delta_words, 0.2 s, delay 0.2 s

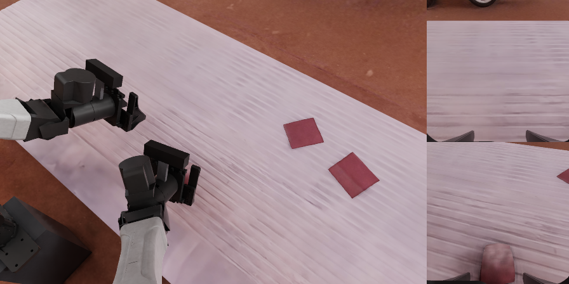R -81 667 292, 35 53 77, 92 -3 -40, 72. L -220 614 469, 54 50 68, 79 -1 -61, 71. Camera 698, 0 86 52, 100 0 0

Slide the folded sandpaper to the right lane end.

R right 5 down 7 away 16 tipaway 1 open 1 L right 0 tipaway 0 open 1
